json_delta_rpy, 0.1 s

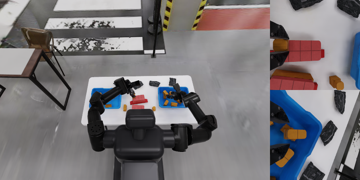R 544 -322 113, 55 33 -76, 52 -85 0, 47. L 540 36 118, 5 -34 -94, -99 -14 0, 25. Camera -197 2 1437, 52 2 -86, 0 -100 -2

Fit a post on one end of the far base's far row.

{"right": {"grip": 0.44}, "left": {"position": {"x": -0.2, "y": 0.3, "z": -0.7}, "grip": 0.00}}
